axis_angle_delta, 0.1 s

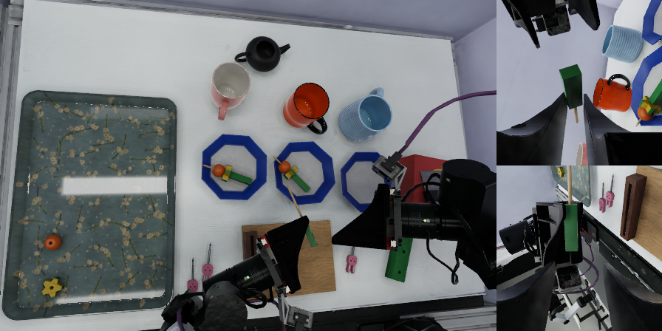R 254 -68 206, 7 86 -50, -9 -50 -86, 47. L 273 -9 183, 39 -91 10, -20 -19 -96, 15. Camera 300 200 708, 15 -21 -97, -2 -98 21

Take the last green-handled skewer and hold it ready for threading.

right position: 0.0 0.0 0.3; rotation: 0.71 -0.46 0.54 0.9; gripper: 4.8
left position: -0.1 -0.1 -0.4; rotation: 0.97 0.18 -0.14 0.4; gripper: 0.0
